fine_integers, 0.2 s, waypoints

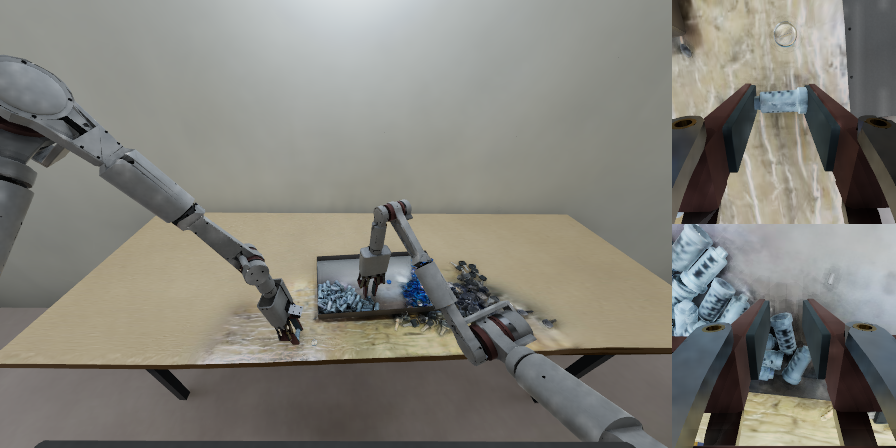R 602 -115 34, 0 0 -100, 22 -98 0, 23. L 457 113 33, -3 -24 -97, -99 11 0, 33. Base. Head 0 36. Camera 109 0 679, 81 0 -59, 0 -100 0
60246,-11496,3402,-31173,-3506,20,2284,45657,11326,3275,19630,-21980,2465,3252,0,0,0,0,6283

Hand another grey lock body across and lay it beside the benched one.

60223,-11398,2798,-31149,-3484,28,2179,45656,11318,2995,19625,-21985,2467,0,-7,-2,-2,0,6267
